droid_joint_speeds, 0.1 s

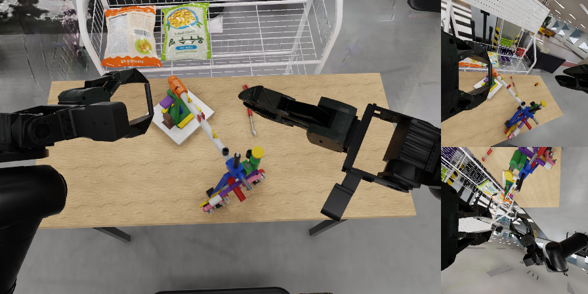R joints -20 -68 26 -130 34 -18 17, 437 -43 374, 49 85 -21, -16 32 93, 28. L joints -14 36 -10 -133 -29 33 -77, 494 138 289, 56 -53 -64, -78 -6 -63, 59. Camera 157 10 846, 38 -2 -92, -3 -100 0

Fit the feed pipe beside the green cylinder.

[-0.31, 0.55, 0.39, -0.44, 0.93, 0.47, 0.76, 0.71, -0.17, -0.27, -0.20, -0.43, -0.29, 1.00, -0.23, 0.81]
